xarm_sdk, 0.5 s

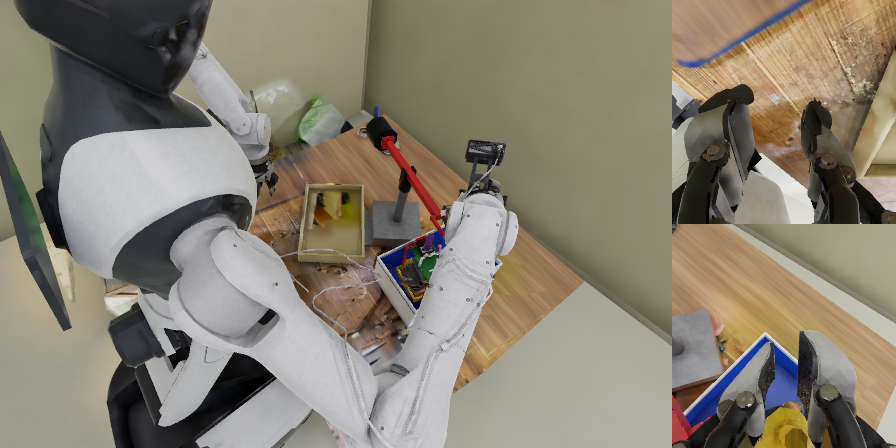R 568 -269 340, 79 40 -47, 53 -83 18, 15. L 238 219 110, 1 0 -100, 78 -63 0, 30. Camera -6 -477 919, 35 47 -81, 80 -60 0
right.set_servo_cartesian([568.5, -268.7, 340.2, 159.1, -59.5, 50.6])
right.set_gripper_position(106)
left.set_servo_cartesian([238.1, 218.6, 109.8, 179.8, -0.2, 50.9])
left.set_gripper_position(211)

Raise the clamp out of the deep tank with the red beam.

right.set_servo_cartesian([571.7, -259.4, 362.8, 155.8, -55.4, 54.4])
right.set_gripper_position(104)
left.set_servo_cartesian([237.7, 217.6, 109.8, 179.6, 0.0, 51.1])
left.set_gripper_position(215)
